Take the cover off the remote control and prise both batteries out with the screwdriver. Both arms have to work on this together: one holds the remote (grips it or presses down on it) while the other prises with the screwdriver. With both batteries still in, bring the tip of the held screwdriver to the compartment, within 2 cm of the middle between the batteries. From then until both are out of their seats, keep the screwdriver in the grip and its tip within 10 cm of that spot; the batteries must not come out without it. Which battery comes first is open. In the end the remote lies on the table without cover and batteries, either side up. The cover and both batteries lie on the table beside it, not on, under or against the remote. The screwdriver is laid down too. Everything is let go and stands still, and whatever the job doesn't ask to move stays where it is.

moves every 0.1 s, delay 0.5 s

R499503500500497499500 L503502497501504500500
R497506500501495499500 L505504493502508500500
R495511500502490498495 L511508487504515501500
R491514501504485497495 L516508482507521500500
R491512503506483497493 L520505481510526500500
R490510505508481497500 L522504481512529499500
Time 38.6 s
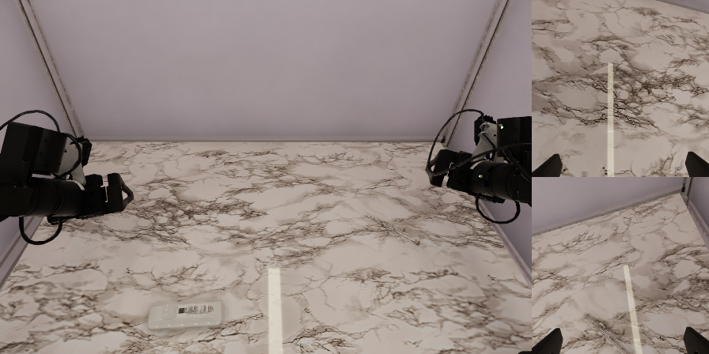C541 R593611386495557582597523490094 L424618373522571567596472498094

R488508506509480497494 L523503482512530499500
R488508506509479497500 L524503482512530499500
R487507506509479497494 L525503482512531499500
R487507506510478497500 L525503481512531498500
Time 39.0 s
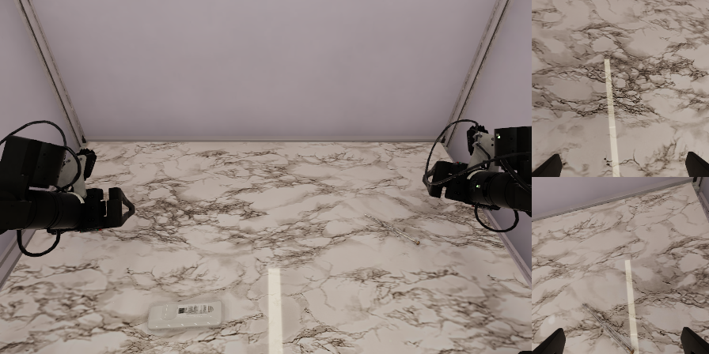C541 R592618384489560580598520499089 L427624367530571564595474484094

R487507505510478497494 L524503480513531498500
R487508505510478497500 L524504478513532498500
R486507504510478497493 L525503477513532498500
R486507504510478496500 L525503477513532498500
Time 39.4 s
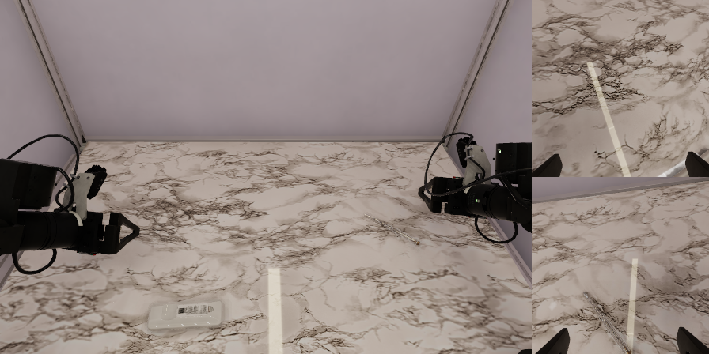C541 R590624384477558578597518516082 L432627361546567559588476459094

R486508503510478497494 L525504477512532498500
R487509503510478497500 L524505476512532498500
R488510502509478497494 L524507474511532497500
R488511501509478497500 L524508473511532497500
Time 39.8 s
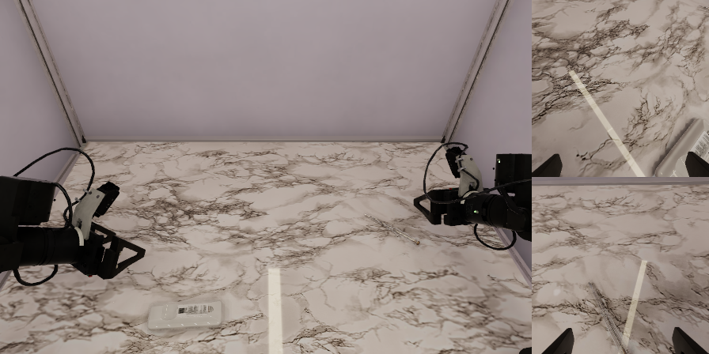C541 R587630384464556574593515533075 L437631355560563549574480436094

R487512500510478497494 L524509472511533497500
R487512501510478497500 L525509471511534497500
R489514501510480498495 L523509472511531497500
R491513502509483499500 L520508475510528496500
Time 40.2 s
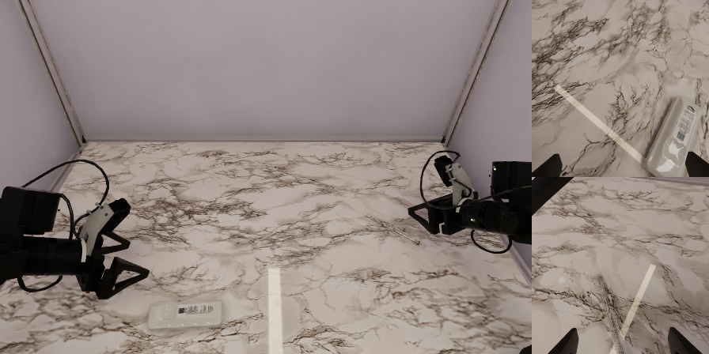C541 R584636384453555569586511550069 L442634349571560537555486418094

R493510503509486500500 L517506478508523495500
R494504504508489500500 L514503483506519495500
R495500504508492501500 L511504486505514495500
R497498504507494501500 L509504489503511495500
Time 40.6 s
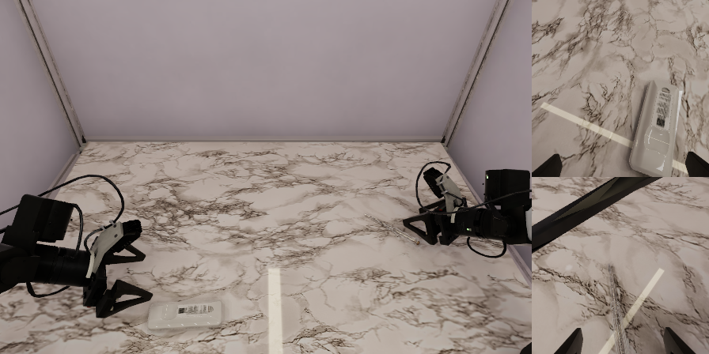C541 R581643383443555561576507565062 L448639342578559521531492405094

R498498504506496502500 L507505491502508496500
R498501503504497502500 L507505492501507496500
R498502502503498502500 L507505492501506496500
R499503501503498502500 L507505492501506496500
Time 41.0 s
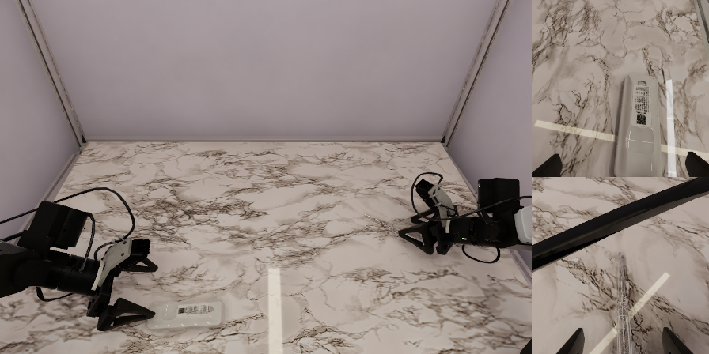C541 R580649383438555556569504572061 L451642338581558511515498401094

R498501500502498502500 L506503492501506496500
R499499500502498502500 L506499493501505496500
R499497500502498502500 L505497494501505495500
R499497500502498502500 L505497493500505496500
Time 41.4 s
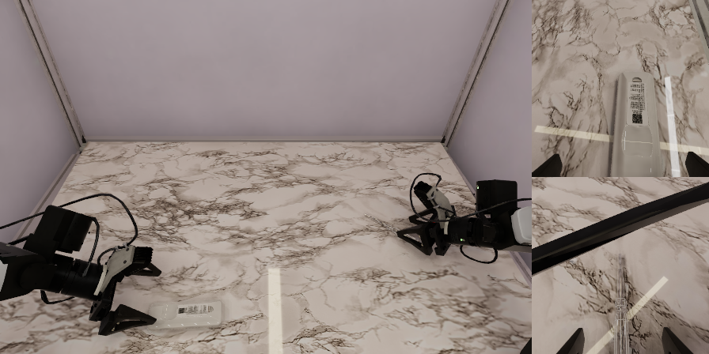C541 R580650384437553557568501573061 L452645338581558509512499401094

R498497500502498502500 L505497493499505496500
R498497500502498503500 L505497492499504496500
R498497500502498503500 L505497493499504496500
R498497500502498503500 L505496493499504496500
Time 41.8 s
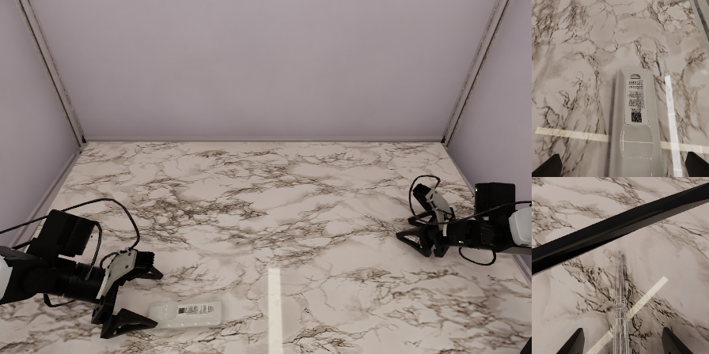C541 R580651384437553557568501574061 L452646338581558509511500401094

R498497499501498503500 L505496493499504496500
R498498499501498503500 L504496492498504496500
R498498499501498503500 L504496492498504496500
R498498499501498503500 L504496492498504496500
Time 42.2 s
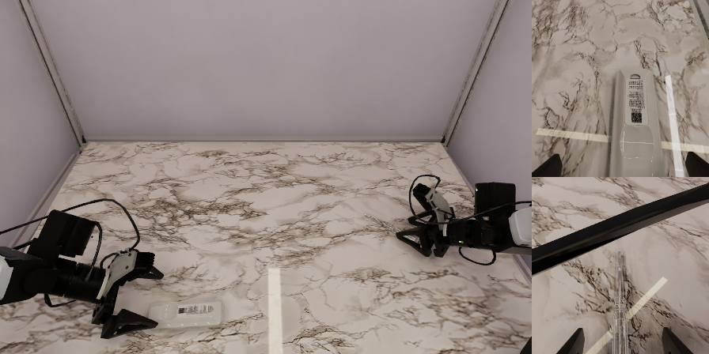C541 R580651384437553557568500574061 L452647338581558509511501401094

R499497499501498503500 L504496492498504496500
R499497499501498502500 L504496492498504496500
R499497499501498502500 L504497493498503497500
R498497499501498502500 L503498495499503498500
R498497499501498503500 L502500496
R498497499501498503500 L501500497
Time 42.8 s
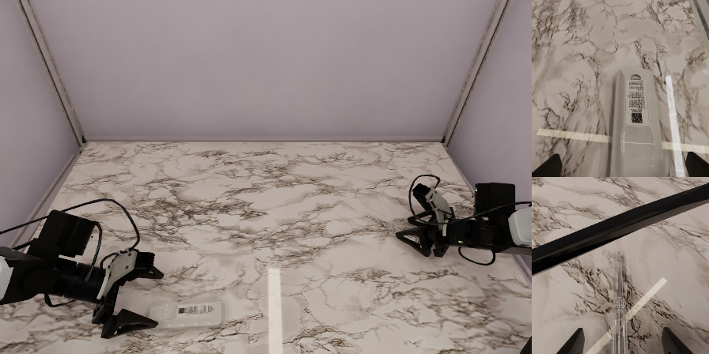C541 R580651384437553557568500574061 L452646337581557509510501401094

R499497499501498503500 L500501497
R498497499501498503500 L500501498
R499497499501498503500 L500501498
R499497499 L500501498
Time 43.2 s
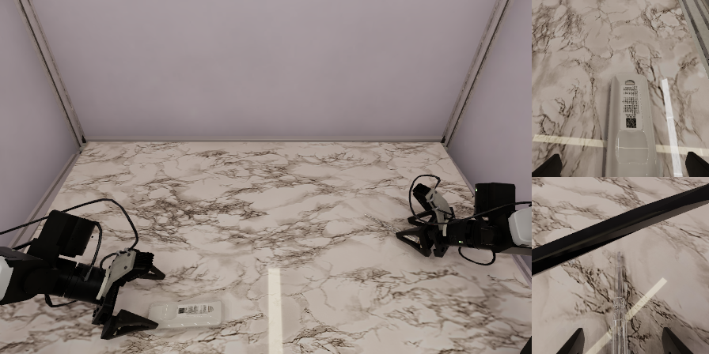C541 R580651384437553557567500574061 L453645336583555507508500400094

R498497499501498502500 L500501498
R498497499 L500501498
R498497499 L500502498
R498497499 L500501498
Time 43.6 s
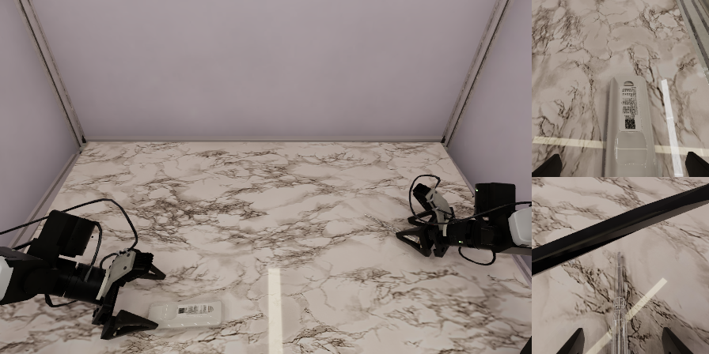C541 R580651384437553557567500574061 L453645336583555506507500400094

R498497499 L500501498
R499500498501499502491 L499506497499500500493
R499503498501500502491 L499511496499500500493
R500507498500501502481 L498517496499500500487
R500509499500501501487 L499518498500500500492
R501508500500501501491 L500514501502501499494
R501506501 L500510503503500499500
R501504501 L500506504504500499500
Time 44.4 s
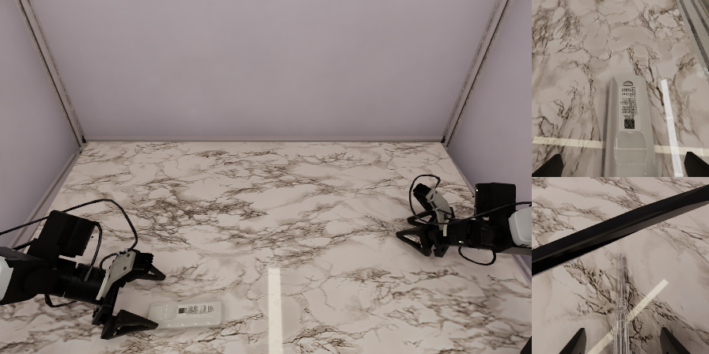C541 R579651384436552557567500575052 L453646335583555506507500400088

R501504501501501501495 L500506504504500499500
R501504501501501501495 L500507504503500499500
R501505501 L500509504
R501504501 L501507503
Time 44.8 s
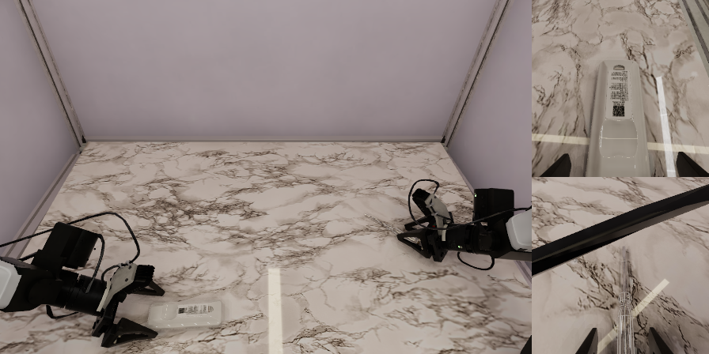C541 R579654383436552557567501575039 L452652333583556503506496400080

R501502501 L501503504503500499500
R501502500 L501500504503500499500
R501502500 L500500503
R501502500 L500500503
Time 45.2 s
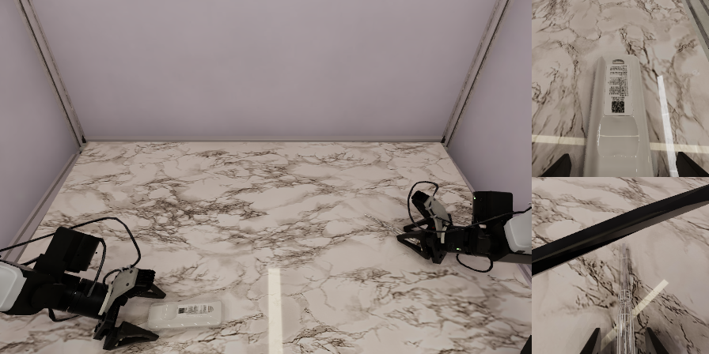C541 R579655383436552557567500575035 L452655333583556503506497400080

R501502500 L499500502
R502502500 L499500502
R502502500
R501502500
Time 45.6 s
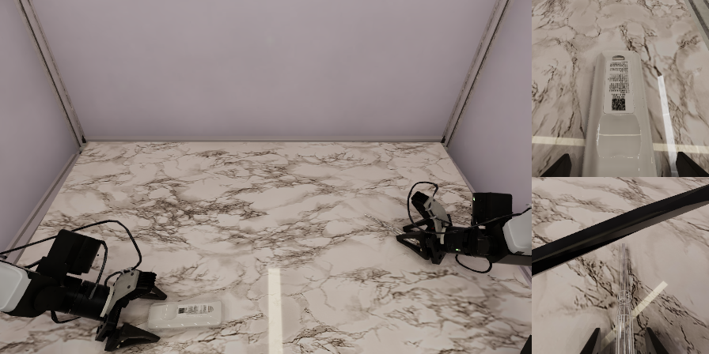C541 R579655383436551558566499575035 L453656334583555504506498400080

R501502499
R501502500
R501502499
R501502500
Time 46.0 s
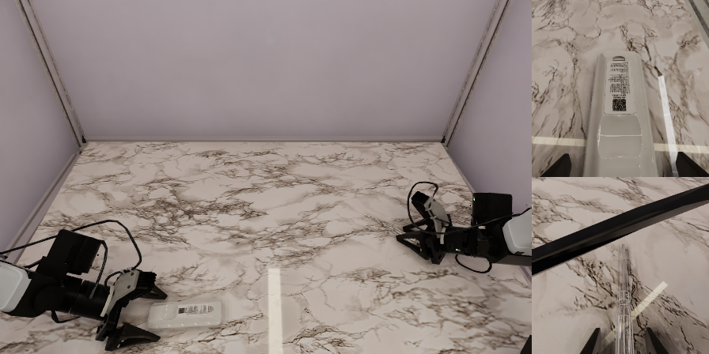C541 R579655384436550558567500575035 L453655334583555504505499400080

R501502500
R501502500498501500465 L499501501500499500460
R501502500498501500465 L500500501500499500460
R501502500498501500481 L500500500500499500460
R502502500498501500488 L500500500499499500460
R502502500498501500488 L500500500499499500460
R501502500498501500488 L500500500499500500460
R501502500
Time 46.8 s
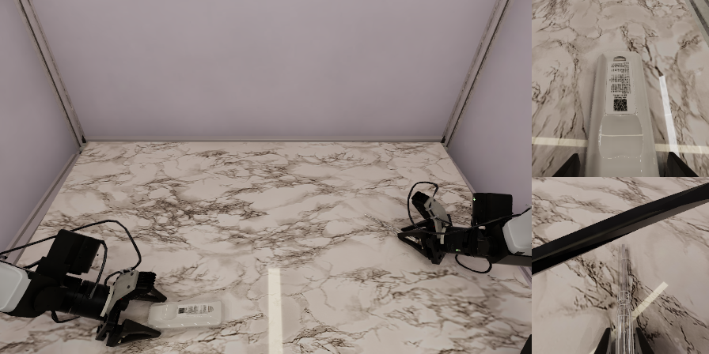C541 R579655384436550558567500575012 L453656334583555504505500400051

R501502500
R501502500
R501502500
R501502500
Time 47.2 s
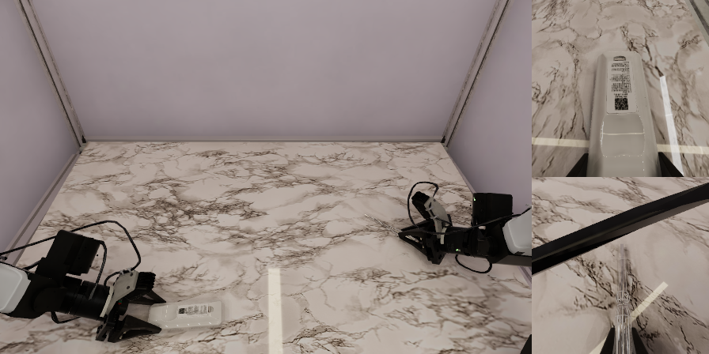C541 R579655384436550558567500575012 L453656334584555504505500400051

R501502500
R501502500
R501502500
R501502500
R501502500
R501502500
R501502500
R501502500
R501491500 L500495501
R501480500 L500490501
R495468495499498498490 L506488503
R489455493500495495490 L513486507
R486452495503493494490 L518487510503499500490
R478459489502489491490 L522490512503499501490
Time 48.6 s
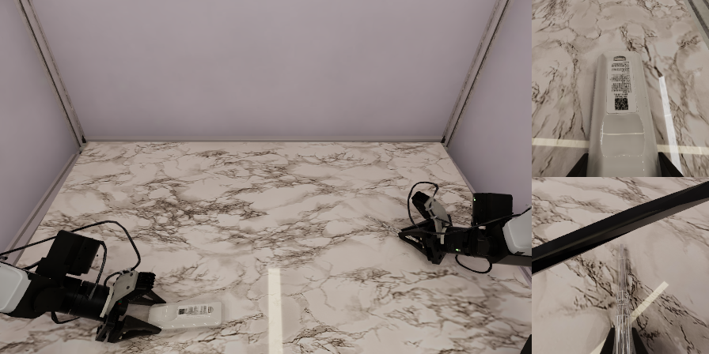C541 R579655384435550557567501574012 L453656334584555504505499400051

R470471479499485489490 L524493515504497501490
R472482477497486489490 L522493518505497501490
R470482476498484488490 L524493521506496501490
R470481477499484487490 L527492523507496500490
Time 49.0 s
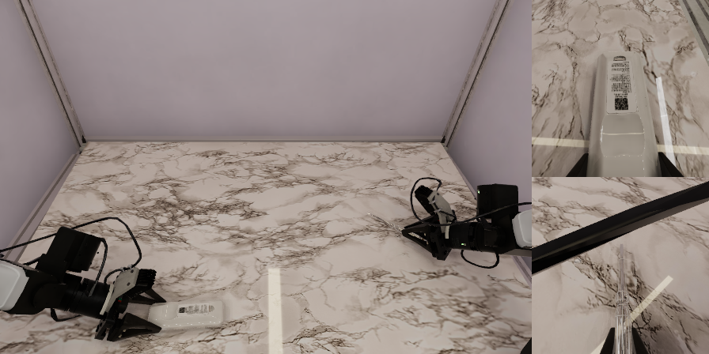C541 R578646382436553555566502575013 L454653333584555501504496400051

R474483481501486488490 L525492522507496499490
R471481479501484488490 L526492522507496499490
R472481478501484487490 L527491523507496499490
R476482482502486489490 L525489521508496498490
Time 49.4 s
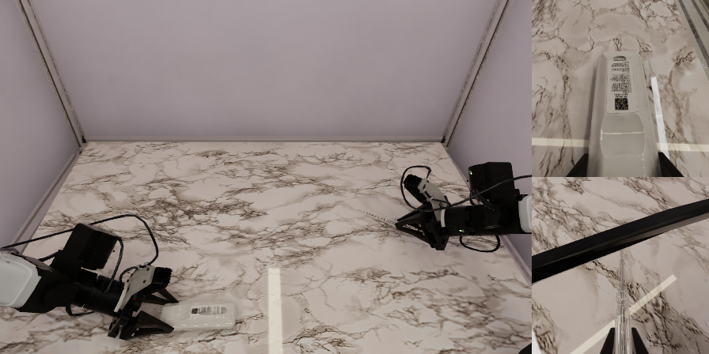C541 R570640376434561544556501583013 L460653333582557499503493400051

R472480480502484489490 L527490521508496498490
R472481478502484488490 L528491520508496498490
R476482483502486490490 L526491520507497498490
R472482481502485490490 L528491521507496499490
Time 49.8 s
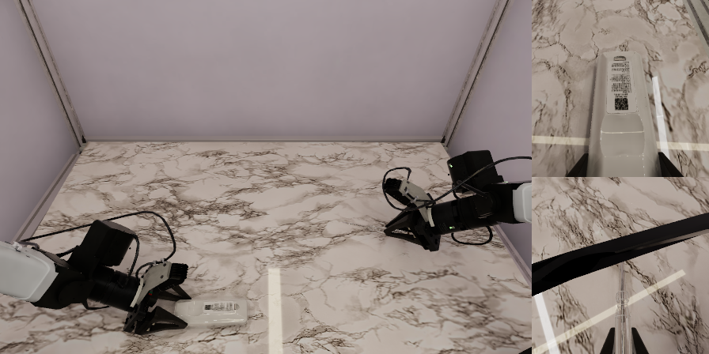C541 R561637369436570530543500590013 L466654336581559499504493400051

R472485479500485489490 L528492521507496499490
R476488483500487490490 L525492518507496499490
R471488480500485489490 L526496518507496499490
R474490480499485489490 L524498517506496499490
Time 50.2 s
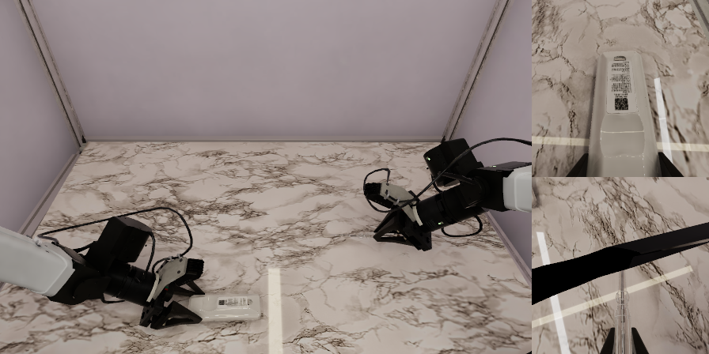C541 R552632362439577518527499596013 L473654338581559499504494400051

R476490483500486490490 L523499517506496499490
R475493484501487492490 L516501514505496499490
R480498486501489493490 L509503511505496499490
R481500488501491494490 L505504509505496500490
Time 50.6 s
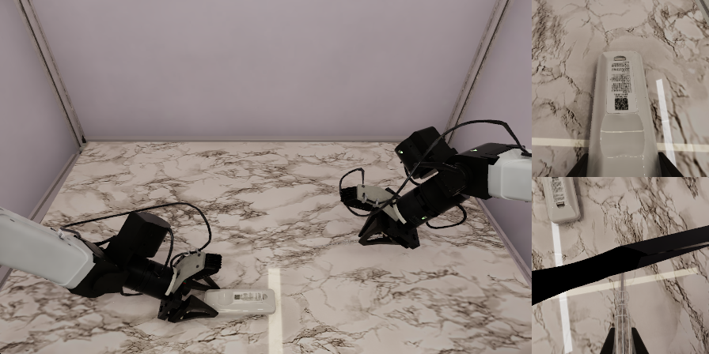C541 R543629355445583508514499599013 L479654341580560500504494400051

R482498491502492495490 L503505508504496500490
R484497494502493497490 L502505507504496501490
R487495497503494498490 L501505506503496501490
R489497499503496500490 L501505505503496502490
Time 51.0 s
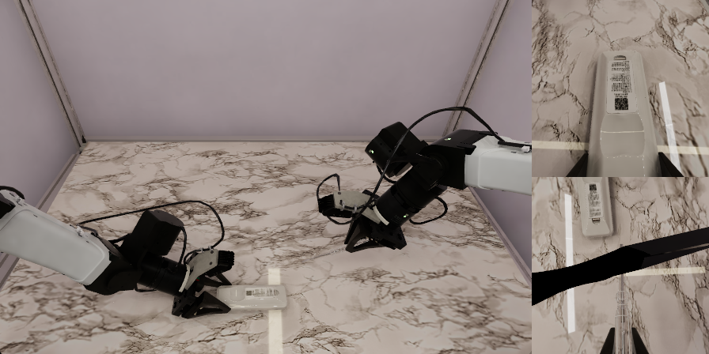C541 R536628350453588499502502600013 L483655343581559500504496400051

R490500501503497500490 L500505504503496502490
R490501501504498501490 L500504504502496502490
R489503502504498502490 L500504504502496502490
R490502503504498502490 L500504504502496502490
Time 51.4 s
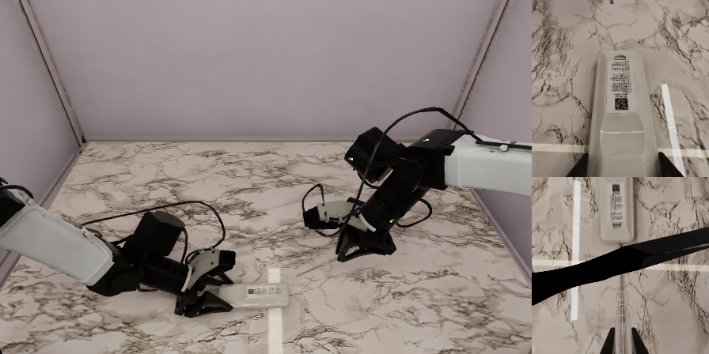C541 R532629347458591494495504600013 L484655344582557501504497400051

R491501504504499503490 L500504504502496502490
R492501503503499502490 L500504504502496502490
R493500503503499502490 L500504504502496502490
R493500502503499502490 L499504503502497502490
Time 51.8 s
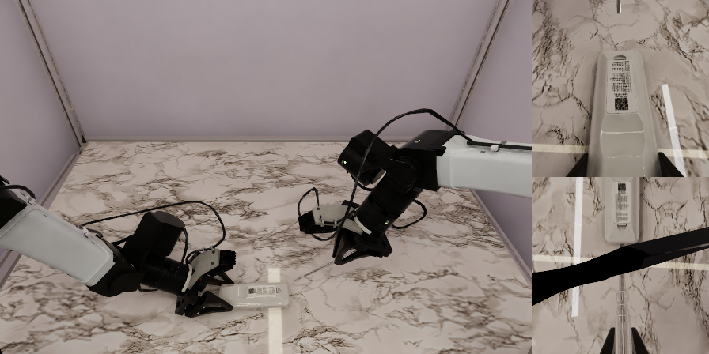C541 R532631346460592493494505600013 L484655344582557502504497400051

R493499502503499502490 L498504502501498502490
R493499502504499503490 L497504501
R493499502504498503490 L497504501
R493499502504498503490 L497504501
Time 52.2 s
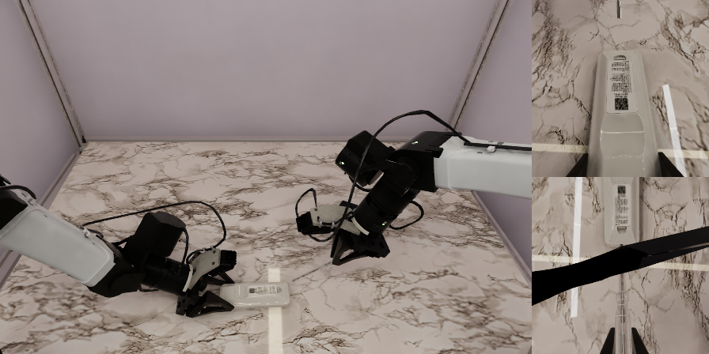C541 R531631346460591494494504600013 L485655344582557503505498400051

R494499501503498502490 L497504501
R494499501503498502490 L497504501
R494499501503498502490 L497504501
R494499501503498502490 L497504501
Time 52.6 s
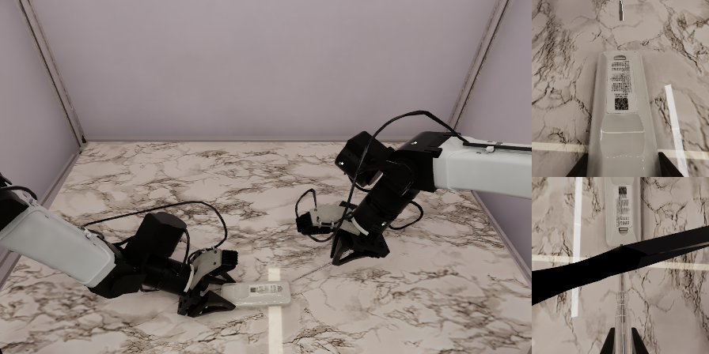C541 R531631347460591494494504600013 L485655345582557504505499400051

R494499501503498502490 L497504501
R494499501503498502490 L497504500
R494499501503499502490 L497503500
R496499501503499502490 L497503500
R498500501 L497504499
L497504499
